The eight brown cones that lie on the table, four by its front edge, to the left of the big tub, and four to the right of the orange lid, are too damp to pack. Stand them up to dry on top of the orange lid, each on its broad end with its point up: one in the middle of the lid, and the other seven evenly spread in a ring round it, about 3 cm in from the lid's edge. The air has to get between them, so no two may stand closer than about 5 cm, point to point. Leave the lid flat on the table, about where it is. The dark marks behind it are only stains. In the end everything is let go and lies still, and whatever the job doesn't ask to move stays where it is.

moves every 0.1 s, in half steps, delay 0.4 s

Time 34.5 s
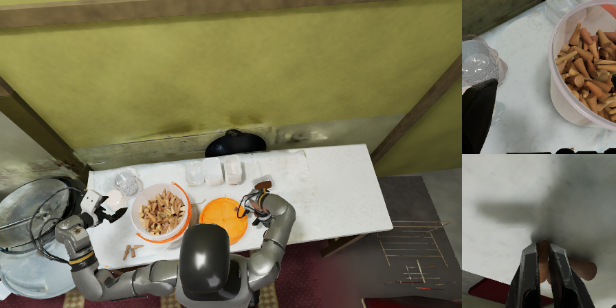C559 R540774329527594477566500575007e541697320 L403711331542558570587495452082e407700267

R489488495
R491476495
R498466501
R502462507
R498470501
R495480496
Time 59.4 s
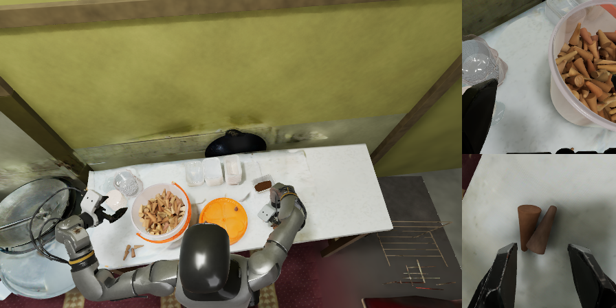C559 R549770333509593465435532569037e548698316 L403711331542558570587495452082e407700267

R502508501
R502510501
R500508500
R500508500
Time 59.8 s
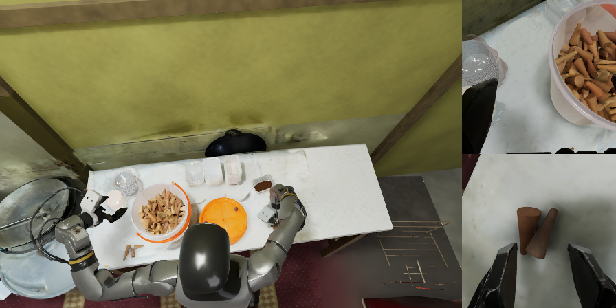C559 R549771333509593465435532569037e548699316 L403711331542558570587495452082e407700267

R501510498
R500500500
hold
R500500500
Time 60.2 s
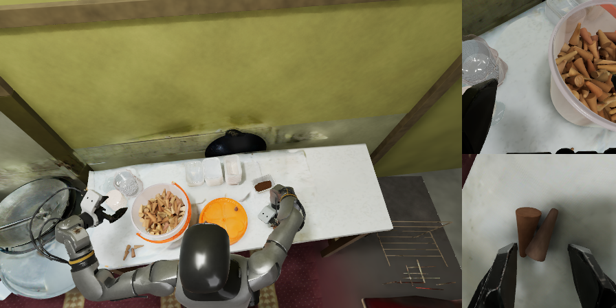C559 R549772332509593465435532569037e547700316 L403711331542558570587495452082e407700267

R500500500
hold
R500500500500500500495
R500500500500500500495
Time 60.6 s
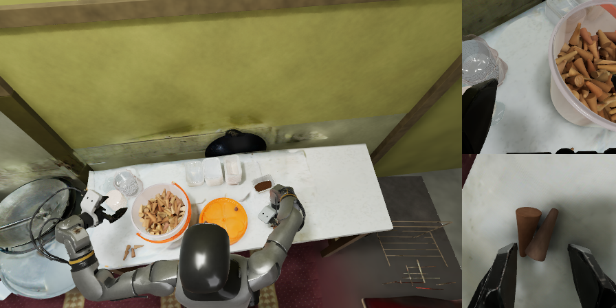C559 R549772332509593465435532569037e547700316 L403711331542558570587495452082e407700267

R500500500500500500495
R500500500500500500495
R500500500500500500495
R500500500500500500495
hold
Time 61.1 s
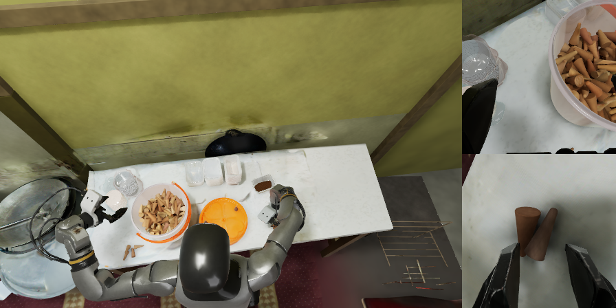C559 R549773333509593465435532569032e547700316 L403711331542558570587495452082e407700267

hold
hold
hold
hold
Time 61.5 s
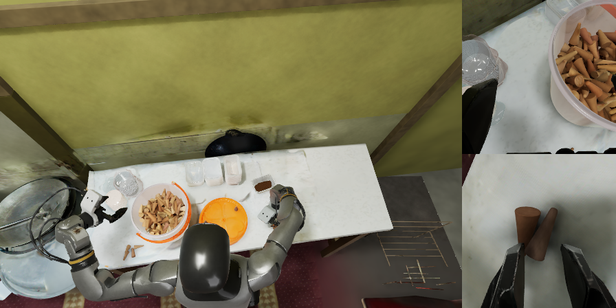C559 R549773333509593465435532569026e547700316 L403711331542558570587495452082e407700267

R500504500
R500510500
R499508502500500500495
R499506502502500501495
R500504500500500500495
R501504498500502500495
R502504499500500500495
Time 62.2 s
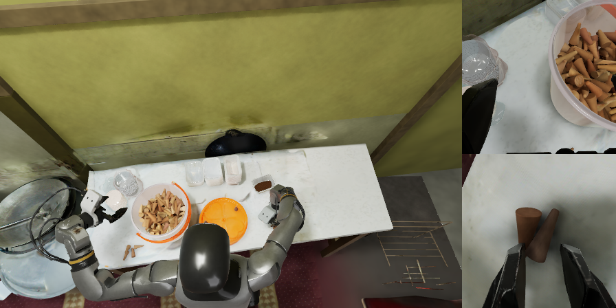C559 R549773332509593464435533568024e547701316 L403711331542558570587495452082e407700267

R501504496500502500495
R503502497500500500495
R501502496498500499495
R501502496498500499495
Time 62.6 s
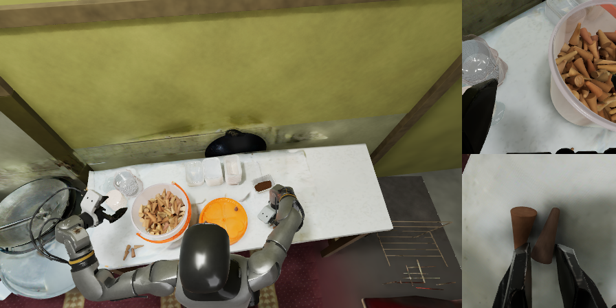C559 R549773333509593465434532568017e547701316 L403711331542558570587495452082e407700267

R499502502498500499508
R497502510
R498490508
R498478506
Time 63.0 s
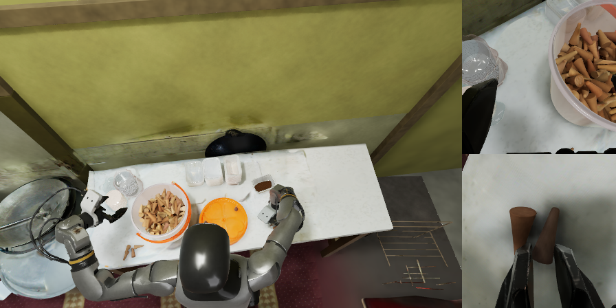C559 R549773333508593466434531569015e547702316 L403711331542558570587495452082e407700267

R496468501
R495464503
R491472503
R486482506
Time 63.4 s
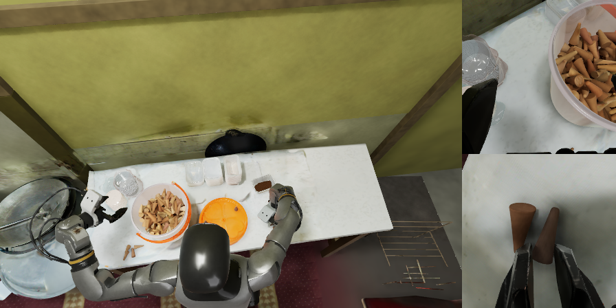C559 R549773333510593464435533568015e546702317 L403711331542558570587495452082e407700267

R480494513
R477504520
R479504521
R490510514
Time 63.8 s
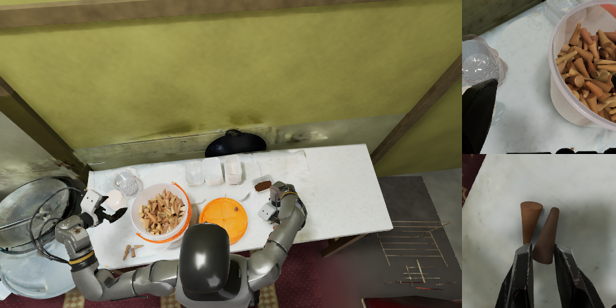C559 R549768334509593464435533568015e547698316 L403711331542558570587495452082e407700267

R495516509
R494518507
R495514509
R495506509
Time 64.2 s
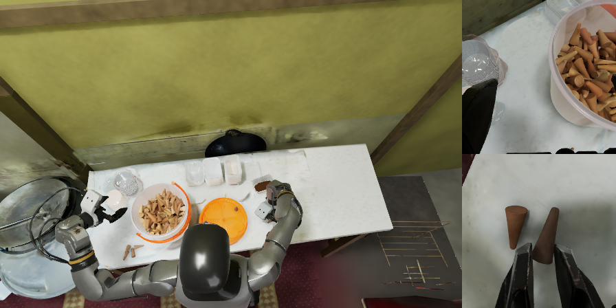C559 R546769335510593464435534568015e545700318 L403711331542558570587495452082e407700267

R493504508
R496500507504500501516
R494498505503500503516
R492500506503500503509
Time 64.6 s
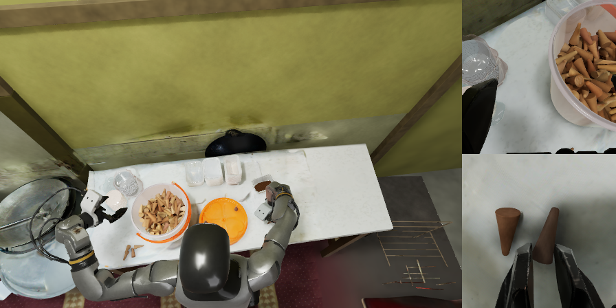C559 R546773335510593464435534568015e543704317 L403711331542558570587495452082e407700267

R489502507
R489502507
R489502507
R488486513
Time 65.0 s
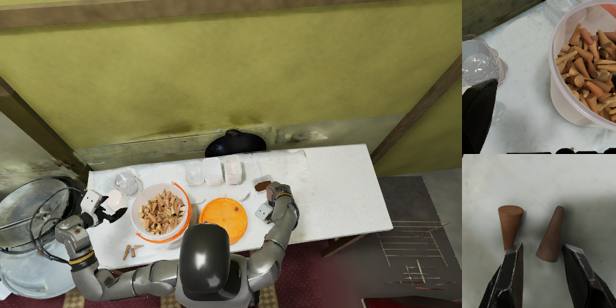C559 R547773335511592463435535568028e543704317 L403711331542558570587495452082e407700267

R486468519
R487442515
R495426511
R493450502
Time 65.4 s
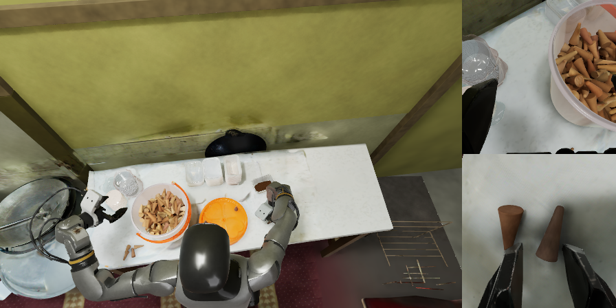C559 R547773335511593464435534568029e543703317 L403711331542558570587495452082e407700267

R488480497
R492494500
R494494505
R496494507
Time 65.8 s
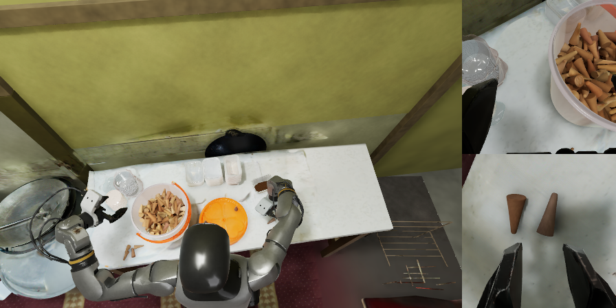C559 R546764338510593466436532569030e545697318 L403711331542558570587495452082e407700267

R496492507
R496494505
R499496504
hold
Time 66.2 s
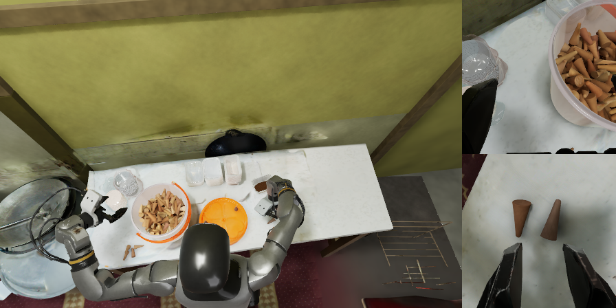C559 R545763337510593464435533568030e546695318 L403711331542558570587495452082e407700267

hold
hold
hold
R500500500e500500500
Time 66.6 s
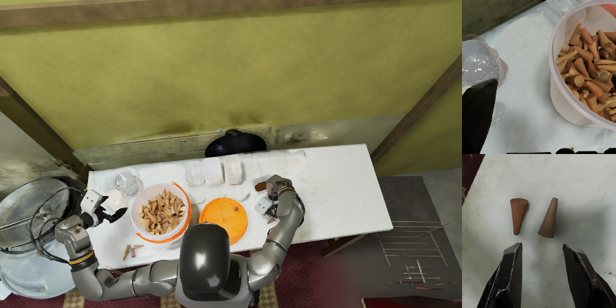C559 R545762338509593465435532569030e546695318 L403711331542558570587495452082e407700267

R496502499501502498500e500498500
R492506498501504498500e500496500
R489510495501506496500e502494501
R490514493502508494500e502492499
R488516490505510491500e502490499
R491516489505510489500e505488497
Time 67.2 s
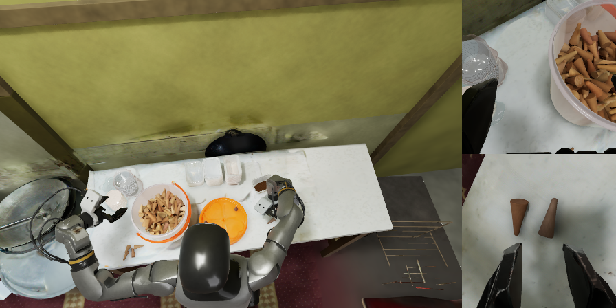C559 R545762338509593465436532569030e546694318 L403711331542558570587495452082e407700267

R490518485506508487500e505486497
R490518485508508486500e505486497
R492516485513508485500e505484497
R496514484515506484500e506484495
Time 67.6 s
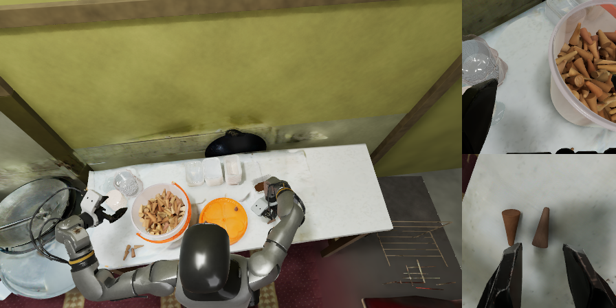C559 R542764337509594466441532574030e546693317 L403711331542558570587495452082e407700267

R496512484518502482500e506484495
R498508485520500483500e506486495
R500504487524498484500e506486495
R498498491525496485500e506486495
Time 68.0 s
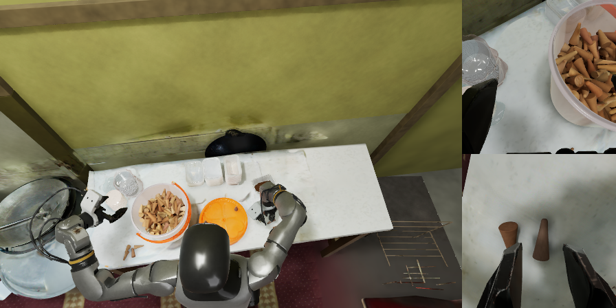C559 R541766335515595472448532579030e547690317 L403711331542558570587495452082e407700267

R498494491527494485500e503486497
R499490496529494488500e503488497
R499486496528492490500e504488495
R499482498526490491500e504490495
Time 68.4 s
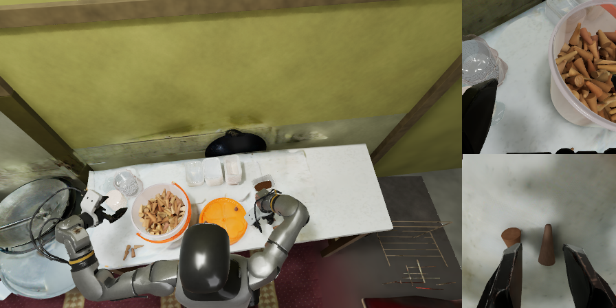C559 R540767333523596483452526584030e548687316 L403711331542558570587495452082e407700267

R494480498525490493500e503492497
R494478500525490495500e503492497
R494480500522490496500e503494497
R494482500518492497500e502496499
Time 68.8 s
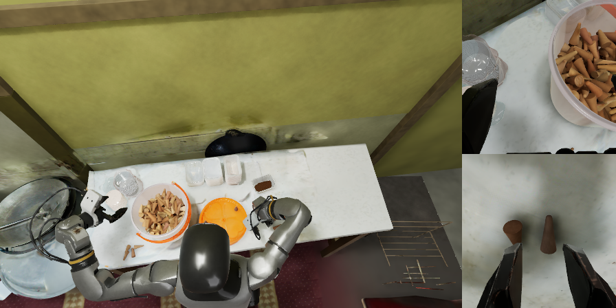C559 R540765332531595500452515586030e549684315 L403711331542558570587495452082e407700267

R494486500513492498500e501498498
R493492502511494499500e500498500
R493496502506494502500e500500500
R494500500
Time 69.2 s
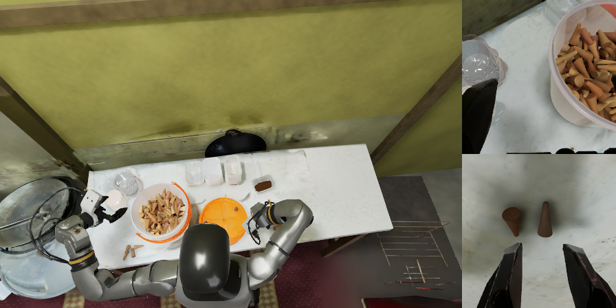C559 R540761332534593514449506586030e550683314 L403711331542558570587495452082e407700267

R492502498
R492502498
R492502498
R494502498
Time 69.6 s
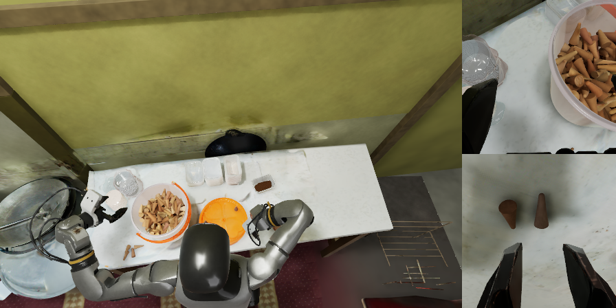C559 R540759333535592519449502586030e550682314 L403711331542558570587495452082e407700267

R496502499
hold
hold
hold
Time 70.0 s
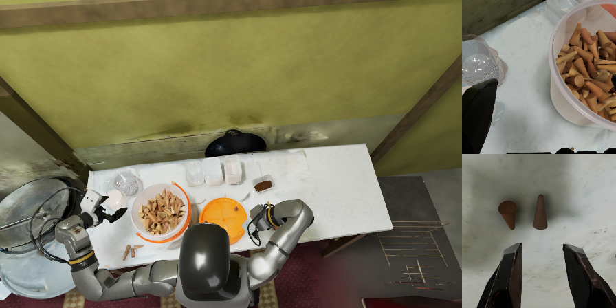C559 R540759333534592520448501585030e550682314 L403711331542558570587495452082e407700267

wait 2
R502502501500500500495
R502506501500500500495
R504508501
R505508504
R507506504
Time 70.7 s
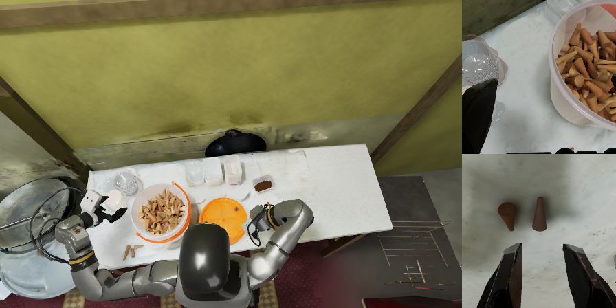C559 R540760333534592520447501585029e550682314 L403711331542558570587495452082e407700267

R507508504
R507508504
R507508504
R507506504
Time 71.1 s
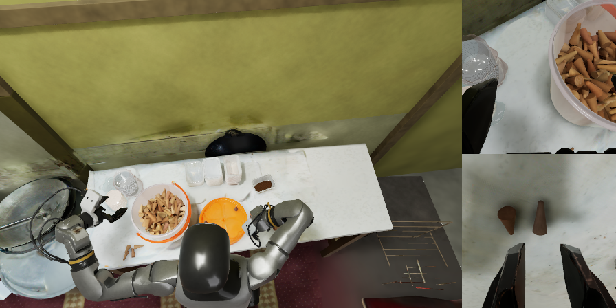C559 R540761332533592520446501584026e550683314 L403711331542558570587495452082e407700267

R507508504
R507508504
R508508502
R507506504
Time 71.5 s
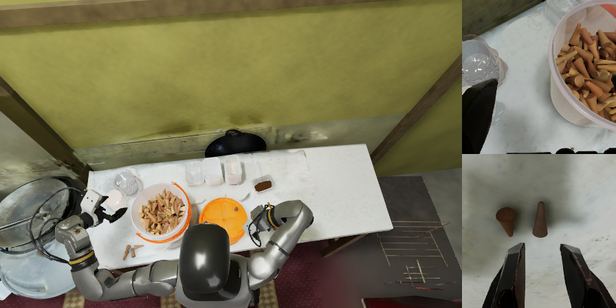C559 R540762333533592520446501584026e550684314 L403711331542558570587495452082e407700267

R505506504
R507508504
R507508504
R507508504
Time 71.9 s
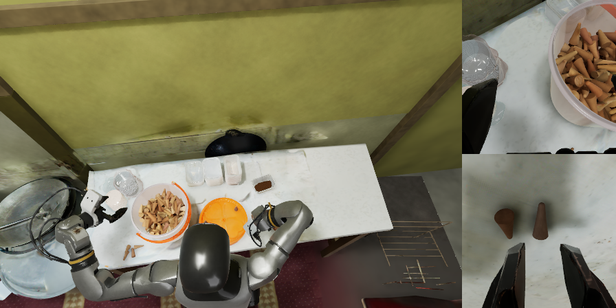C559 R541764333533592520446501584026e550685314 L403711331542558570587495452082e407700267

R507508504
R508508502
R507506504
R507506504
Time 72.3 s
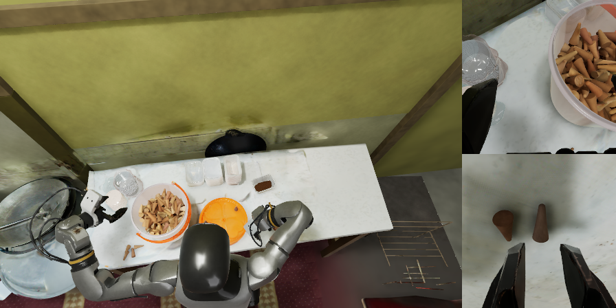C559 R541765333533592520446501584026e550686315 L403711331542558570587495452082e407700267

R507508504
R508508502
R507508504
R507506504
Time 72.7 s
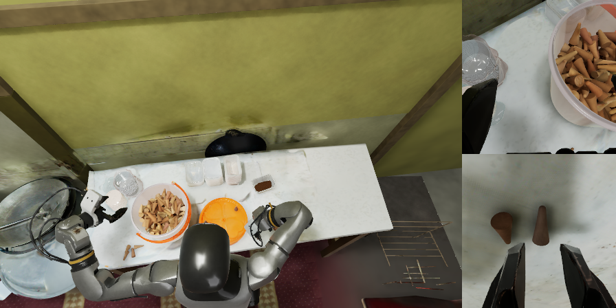C559 R542766334533592520446501584026e550687315 L403711331542558570587495452082e407700267

R507506504
R508508502
R508506502
R507506504
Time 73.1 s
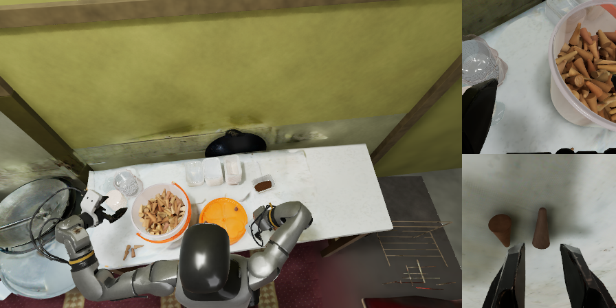C559 R543768334533592520446501584026e550688315 L403711331542558570587495452082e407700267

R507506504
R508508502
R508508502
R507508504
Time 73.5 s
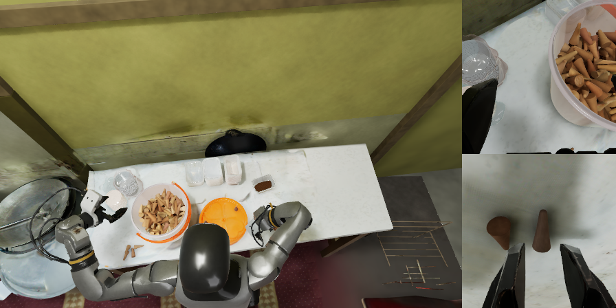C559 R543769334533592520446501584026e550688315 L403711331542558570587495452082e407700267

R507506504
R507506504
R507508504
R507508504
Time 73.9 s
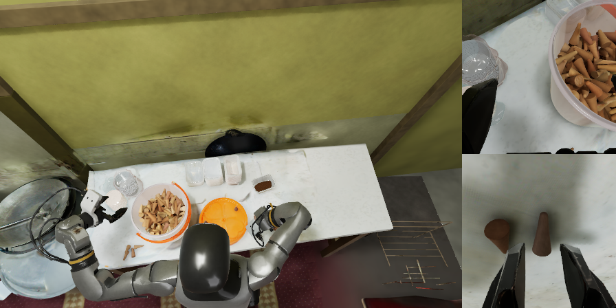C559 R544770335533592520446501584026e550689315 L403711331542558570587495452082e407700267

R507508504
R507506504
R507506504
R507506504
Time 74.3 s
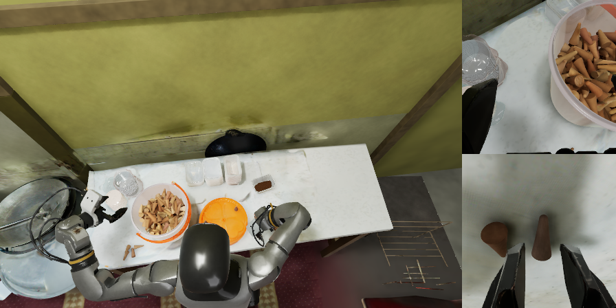C559 R544772335533592520446501584025e550690315 L403711331542558570587495452082e407700267

R508506502
R506508502
R505508504
R507508504
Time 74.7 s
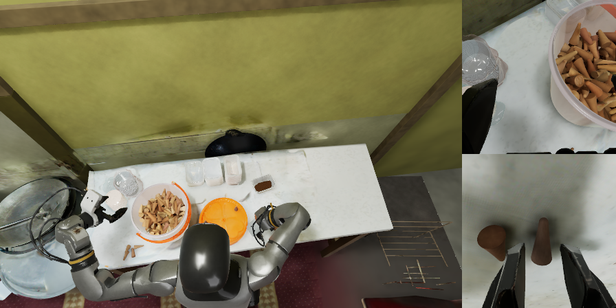C559 R545773335533592520446501584025e550691315 L403711331542558570587495452082e407700267

R500500500
R500500500
hold
hold
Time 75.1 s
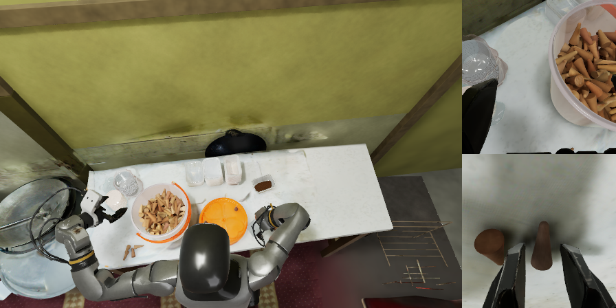C559 R545774336533592520446501584025e550692315 L403711331542558570587495452082e407700267

hold
R500500500499500502495
R500500500500500500495
R501500498500500500495
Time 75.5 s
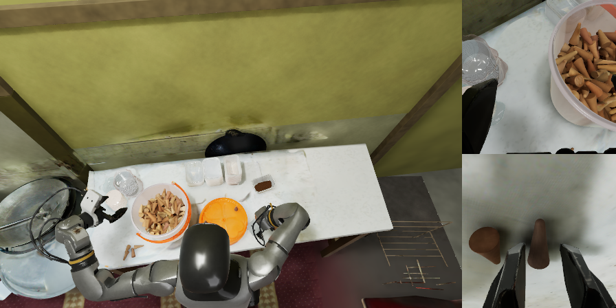C559 R545774336533592521446501584025e550692316 L403711331542558570587495452082e407700267

R502500499500500500495
R502500499500500500495
R502500499500500500495
R502500499500502500495
R502500499500500500495
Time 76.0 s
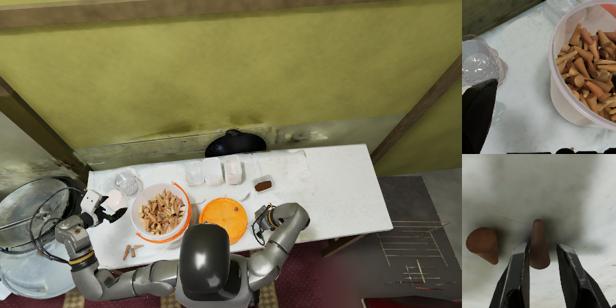C559 R545774337533592521446500584019e550692316 L403711331542558570587495452082e407700267

R502500499500500500495
R502500499500500500495
R502500499500500500508
R502470499
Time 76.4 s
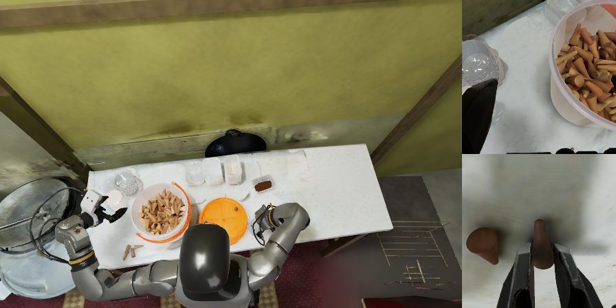C559 R545774337533592521446500584014e550692315 L403711331542558570587495452082e407700267

R502440499
R498410499493500508500
R493402496486498521500
R490398493479496527500
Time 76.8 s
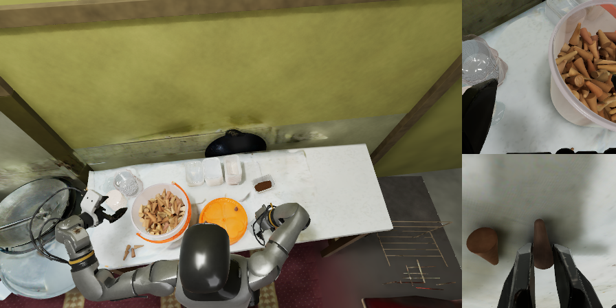C559 R545774337532592521446500584014e550691315 L403711331542558570587495452082e407700267

R486400490477494529500
R488438492484494518500
R493474496493496510500
R491496502
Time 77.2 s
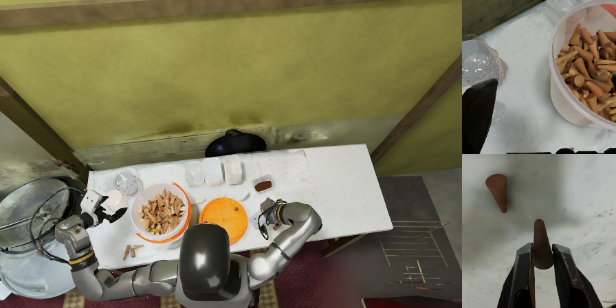C559 R546757338527595517448499586014e555679308 L403711331542558570587495452082e407700267

R493494508
R495494509
R495494509
R496496507
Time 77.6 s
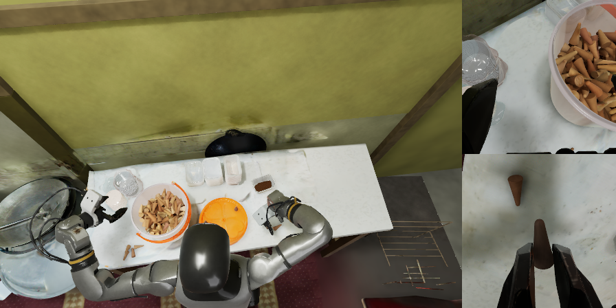C559 R546748335517598509447502585014e559674301 L403711331542558570587495452082e407700267

R496498505
R499498504
hold
hold
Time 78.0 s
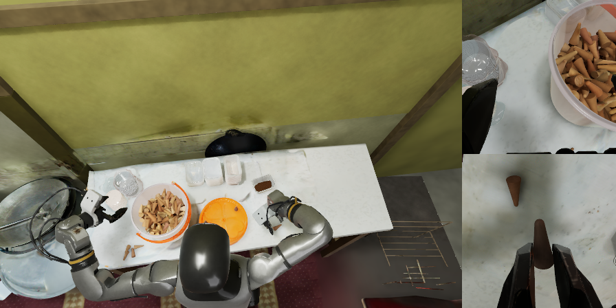C559 R545747336516598509447501585014e559674300 L403711331542558570587495452082e407700267

hold
hold
R494504500499500502500e499502504
R473514500497498512500e495506511
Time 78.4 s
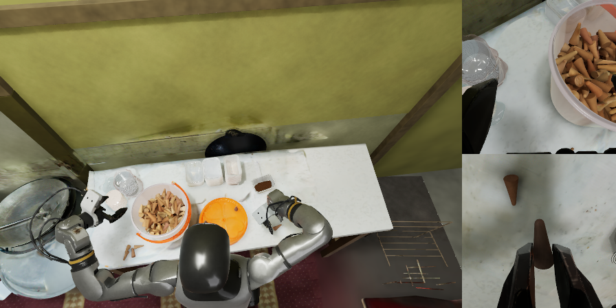C559 R545747336516598510447500585014e559674301 L403711331542558570587495452082e407700267

R445528496493500525500e491512522
R416540496490502541500e487522530
R385546493488508555500e485532535
R360544494488514567500e482544539
R338534498487524578500e480554538
R328520503488534584500e479562536
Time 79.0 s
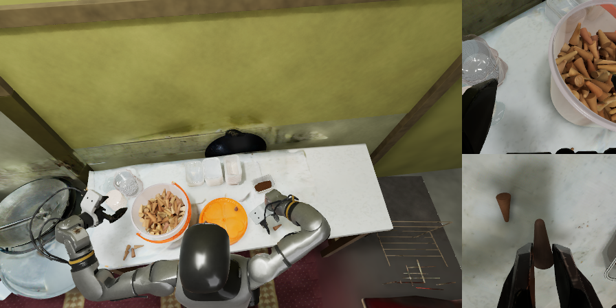C559 R539750336507600507446498584014e558675303 L403711331542558570587495452082e407700267

R327504513485546587500e479570529
R340490526483558587500e479576521
R360480542482568582500e480576513
R388474554481572572500e480572504
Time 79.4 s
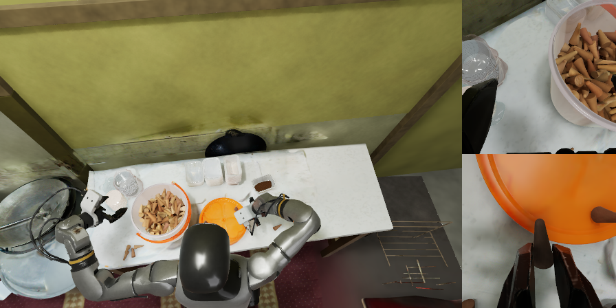C559 R514760333468595499457487589014e554684310 L403711331542558570587495452082e407700267

R420476560480572561500e482566499
R448480557481566549500e485554494
R469484547485552537500e490542493
R486488533491534524500e493526494
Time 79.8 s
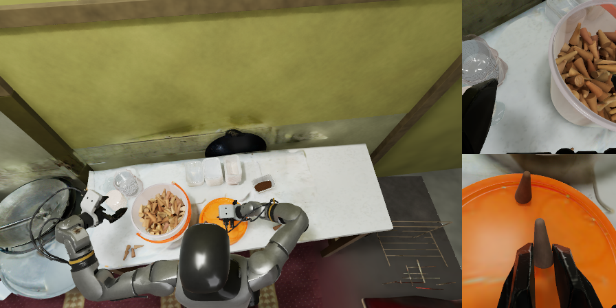C559 R486761336427568508498486599014e550698314 L403711331542558570587495452082e407700267

R494490519497518512500e499510498
R498492508498506506500
R498496499
R499496498
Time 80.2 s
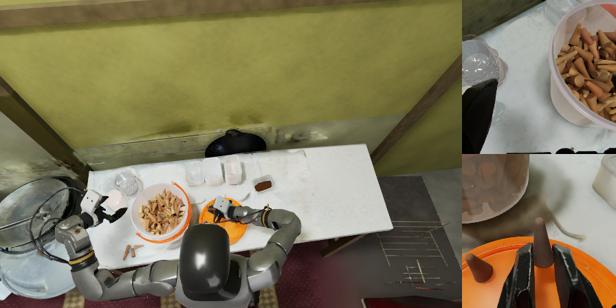C559 R476760344418549530536502593014e547708314 L403711331542558570587495452082e407700267

R497496497
R497496497
R497496497
R499498498
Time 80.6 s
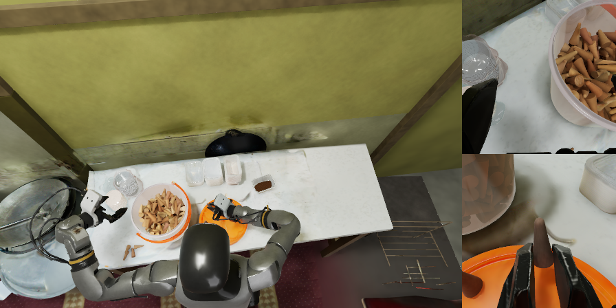C559 R476759347419547534541503591014e547709313 L403711331542558570587495452082e407700267

hold
hold
hold
hold
R496512501
